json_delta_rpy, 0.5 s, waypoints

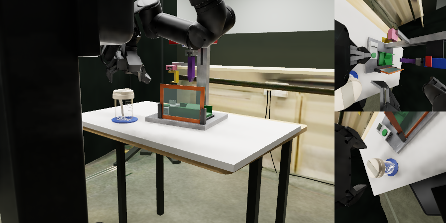R 175 148 152, 24 42 -87, -87 50 0, 103. L 301 159 153, 21 -79 -58, -97 -26 1, 0. Camera -553 -718 276, 73 65 -21, 67 -75 0

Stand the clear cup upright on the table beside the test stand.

{"right": {"position": {"x": 4.7, "y": -7.3, "z": 22.9}, "rotation": {"roll": 0.1, "pitch": -0.4, "yaw": 0.1}}, "left": {"position": {"x": -1.8, "y": 5.7, "z": 3.9}, "rotation": {"roll": 0.0, "pitch": -0.1, "yaw": -0.1}, "grip": 0.38}}
